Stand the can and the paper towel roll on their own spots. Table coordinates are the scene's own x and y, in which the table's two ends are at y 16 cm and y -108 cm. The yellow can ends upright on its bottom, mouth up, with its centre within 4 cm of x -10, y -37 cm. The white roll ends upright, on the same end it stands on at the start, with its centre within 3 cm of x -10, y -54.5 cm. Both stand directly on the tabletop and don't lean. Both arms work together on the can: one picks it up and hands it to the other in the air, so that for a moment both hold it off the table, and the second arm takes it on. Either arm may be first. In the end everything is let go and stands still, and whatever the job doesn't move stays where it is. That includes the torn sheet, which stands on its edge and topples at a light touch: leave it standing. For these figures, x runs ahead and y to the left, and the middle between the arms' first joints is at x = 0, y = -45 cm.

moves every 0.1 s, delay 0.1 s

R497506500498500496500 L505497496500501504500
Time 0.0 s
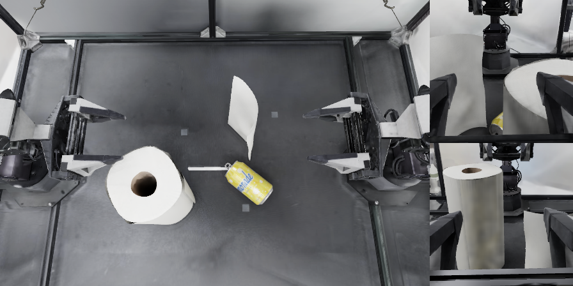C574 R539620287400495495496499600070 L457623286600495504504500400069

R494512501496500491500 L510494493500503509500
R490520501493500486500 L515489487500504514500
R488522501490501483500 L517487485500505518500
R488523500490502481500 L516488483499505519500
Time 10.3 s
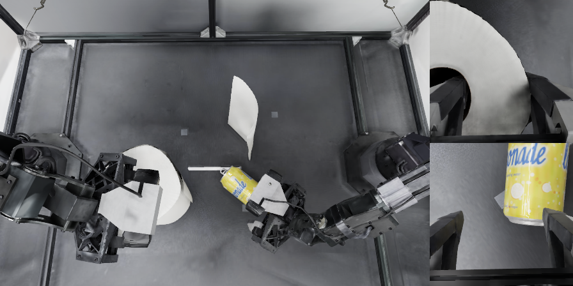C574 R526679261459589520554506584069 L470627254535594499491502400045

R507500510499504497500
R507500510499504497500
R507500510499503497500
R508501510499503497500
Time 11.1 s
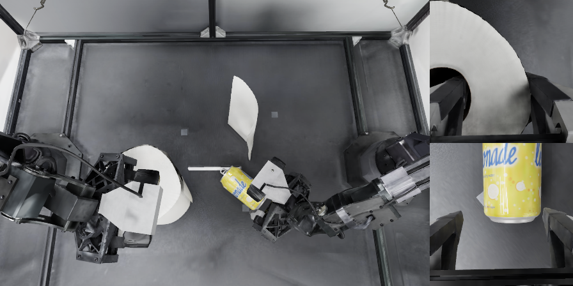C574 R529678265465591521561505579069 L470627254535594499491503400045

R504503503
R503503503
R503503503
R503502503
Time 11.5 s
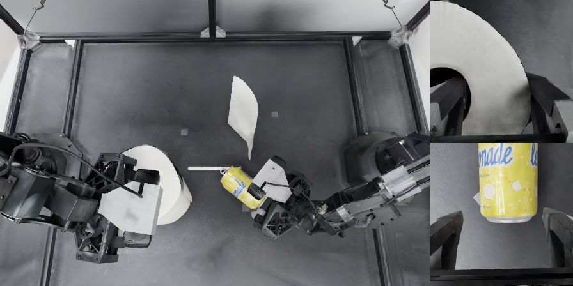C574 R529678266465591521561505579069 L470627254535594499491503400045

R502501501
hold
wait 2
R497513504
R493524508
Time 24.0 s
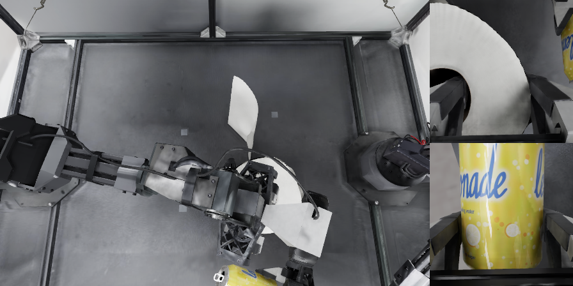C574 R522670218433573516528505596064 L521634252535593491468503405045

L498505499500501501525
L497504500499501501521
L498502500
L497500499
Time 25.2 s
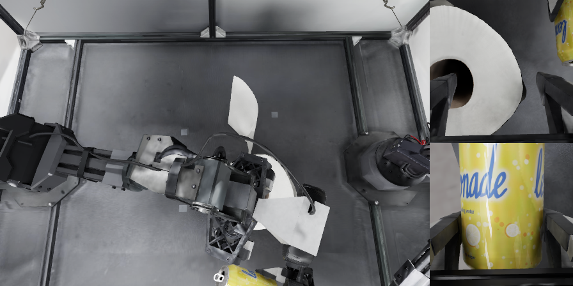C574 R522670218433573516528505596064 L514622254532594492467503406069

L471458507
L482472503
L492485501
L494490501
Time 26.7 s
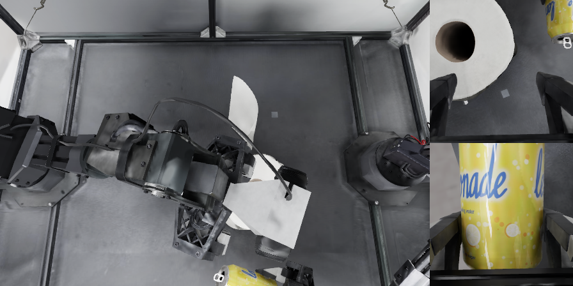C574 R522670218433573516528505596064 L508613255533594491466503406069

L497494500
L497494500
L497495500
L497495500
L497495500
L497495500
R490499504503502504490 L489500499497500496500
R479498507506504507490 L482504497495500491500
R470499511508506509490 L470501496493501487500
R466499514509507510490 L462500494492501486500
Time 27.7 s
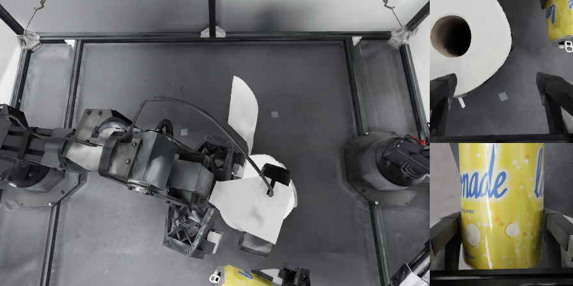C574 R517668218429567521530502595064 L503614255541590488467502406069

R465499516509507511490 L458502493492502486500
R466499516509507511490 L457505492493502486500
R466499516509507512490 L457508491493502487500
R466499516509507512490 L458510491493502487500
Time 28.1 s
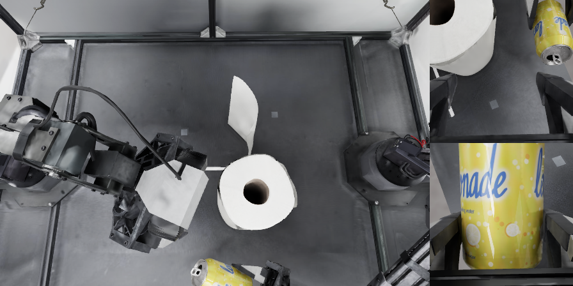C574 R505668222422554532537498593064 L488615255557580480467500406069

R466499518510507512490 L460514492493502487500
R465498520510507512490 L462517493492502487500
R468498519509507512490 L467519493493502489500
R467499520509507513490 L468523493492502488500
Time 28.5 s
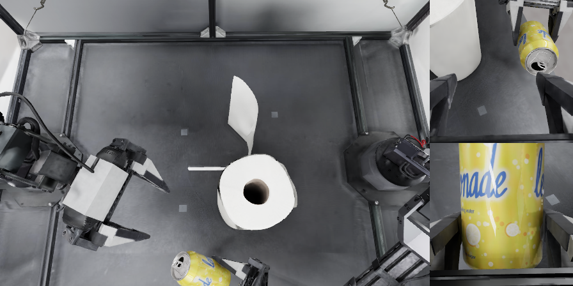C574 R494667227418539543544494590064 L474618253569567473465499406069

R466498521509507514490 L468527493492502487500
R471498520508506512490 L474525494493501489500
R471498522508506513490 L477529493493501489500
R469498524510506515490 L478536494492501487500
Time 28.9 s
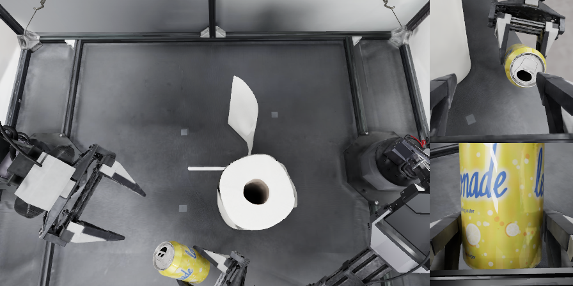C574 R483667232417521551550493586064 L464625252580551467464497407069

R475499521508506512490 L483531494493501490500
R475498524508506512490 L486533495494501490500
R475497524508505514490 L487538495494501489500
R477498522507504513490 L489537496494500490500
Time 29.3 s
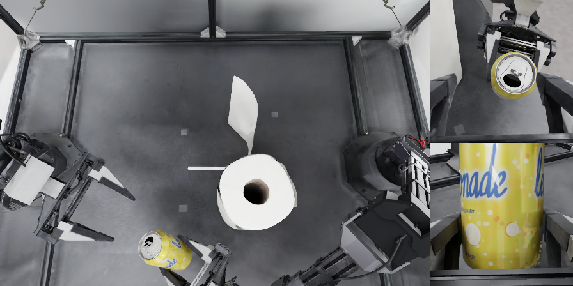C574 R474667238418503556556493582064 L458634251587534463463495407069

R486498516504503508490 L493535496497500493500
R494498509502502504490 L496532497499500495500
R499498504 L498529497500500496500
R500498501 L499527497500500497500
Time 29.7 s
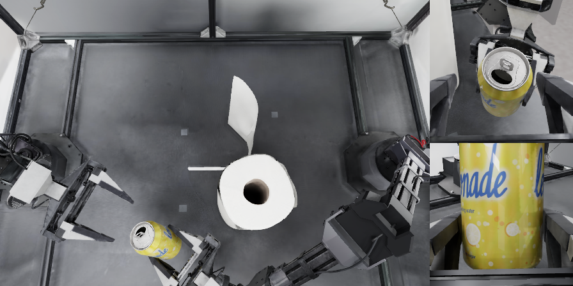C574 R470667242419496558559493581064 L456642251590522463463496407069

R500498502 L498525497
R500499503 L498522497501500500500
R500499503 L498520497501501500500
R500499502 L499520497
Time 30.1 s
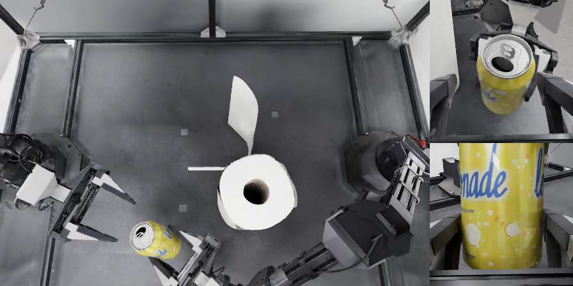C574 R470667242419496558559493581064 L456646250591517463463496407069

R500499502 L499520498501500501500
R500499503 L498520499501500501500
R500499503 L498517498
R500499503 L498514498
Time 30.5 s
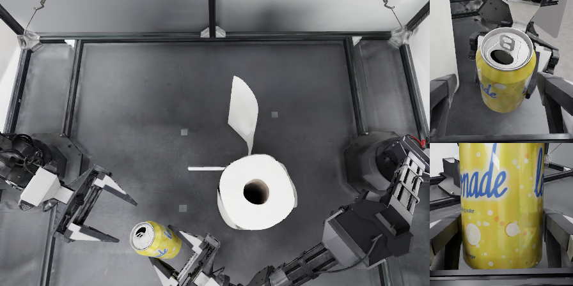C574 R470667242419496558559493581064 L456649250592514464464497407069

R500499503 L498513499502500503500
R500499503 L498513498502501503500
L498513498502501503500
L498512499502501503500
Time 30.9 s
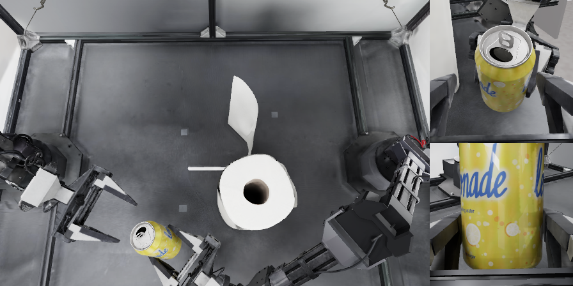C574 R470666242419495559559494581064 L456649250592514463463497407069

L498513499501500503500
L498513499501500503500
L498512499501500504500
L498512499502501503500
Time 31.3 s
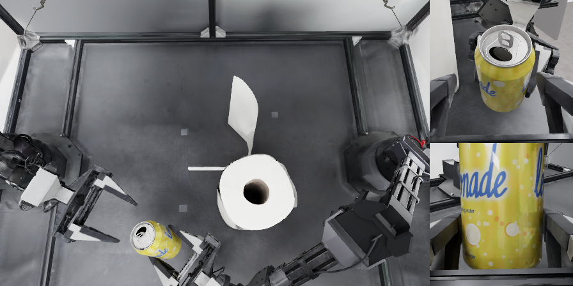C574 R470666242419495559559494581064 L456649250592514464464496407069

L498512499502501503500
L499511499502500503500
L499512500502500503500
L499512499502500503500
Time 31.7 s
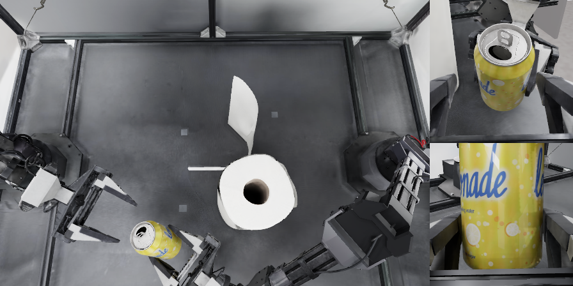C574 R470666242419495559559494581064 L456649250592514464464497407069

L499511499502501503500
L499511498502501503500
L498512499502500503500
L499512500501500504500
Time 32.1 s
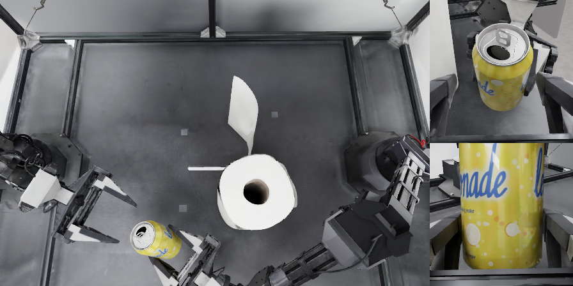C574 R470666242419495559559494581064 L456649250592514464464497407069

L499511499501501503500
L499511499502501503500
L499512500502500503500
L499512501501499503500
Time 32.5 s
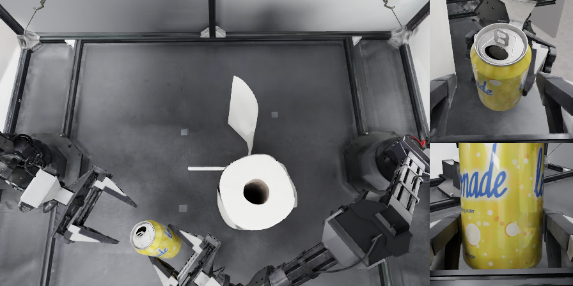C574 R470666242419495559559494581064 L455649250592514463463497407069

L499511501501500503500
L499511499502500503500
L499512499502500503500
L499512499502500503500
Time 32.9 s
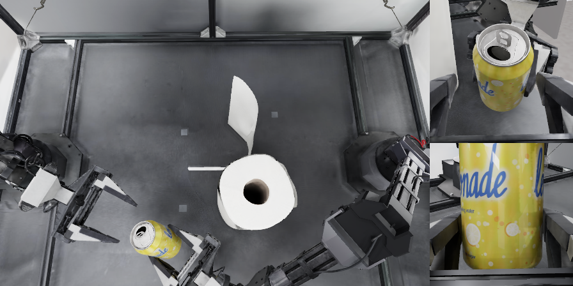C574 R470666242419495559559494581064 L456649250592514464464497407069

L499511499502501503500
L498511498502501503500
L499511499502501503500
L499512499501500503500
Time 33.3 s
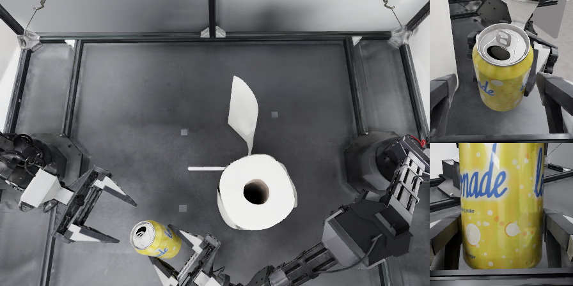C574 R470666242419495559559494581064 L455649250592514463463498407069

L499512499501500504500
L499511500501500504500
L499511499502500503500
L499511499502500503500
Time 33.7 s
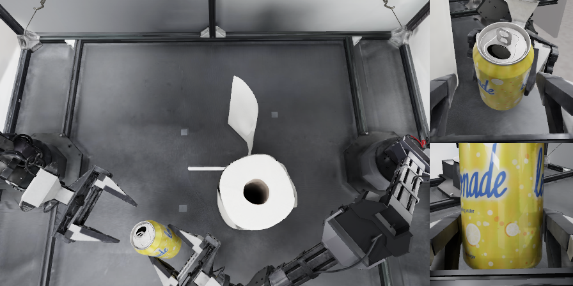C574 R470666242419495559559494581064 L456650250592515464464497407069

L499510499502501503500
L499510498501501502500
L499510499
L500510500501500503500
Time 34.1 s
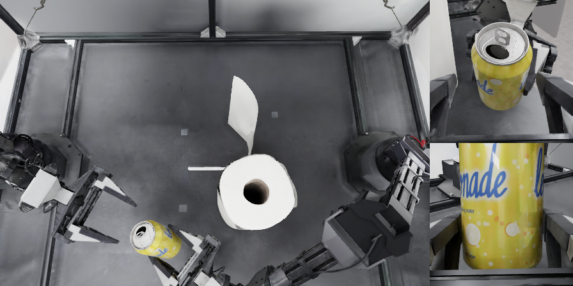C574 R470666242419495559559494581064 L455649250592514463463497407069

L499512500502500504500
L499511500502500503500
L500510500501500503500
L499510500501500503500
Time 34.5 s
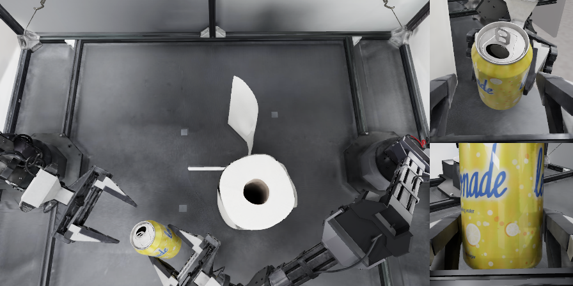C574 R470666242419495559559494581064 L455649250592515463463497407069

L499510500502500503500
L510517493502500503500
L519523486502500503500
L522523483502500502500
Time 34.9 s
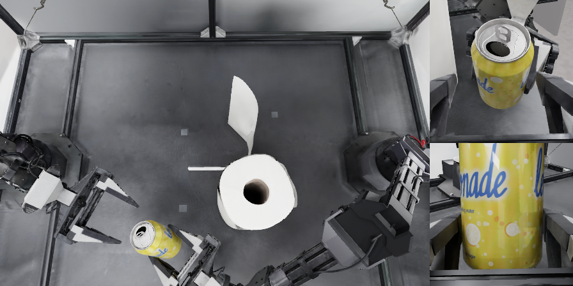C574 R470666242419495559559494581064 L458652248592516464464498407069

L515516487
L514512489
L514510491
L514510492
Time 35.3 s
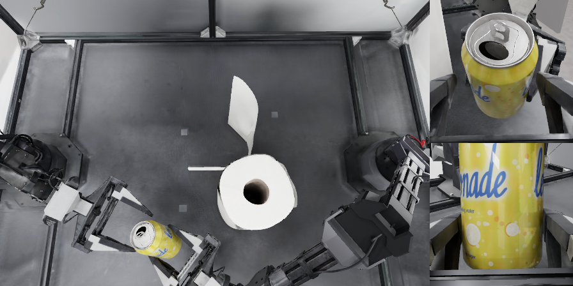C574 R470666242419495559559494581064 L464655244592517463463498407069

L512509493
L510509495
L509508496
L509508497
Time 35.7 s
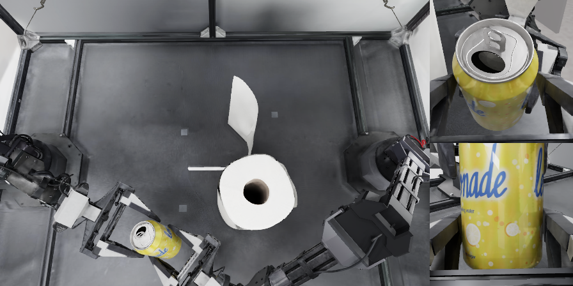C574 R470666242419495559559494581064 L467656242591517463463499407069

L508508497
L508508497
L505507498501500502478
L503507500501500502478
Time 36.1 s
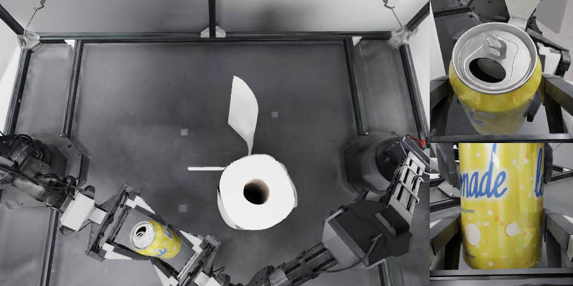C574 R470666242419495559559494581064 L470656241591517463463499407065

L502508500500500502483
L501508500501500502484
L501508500501500502484
L501507500
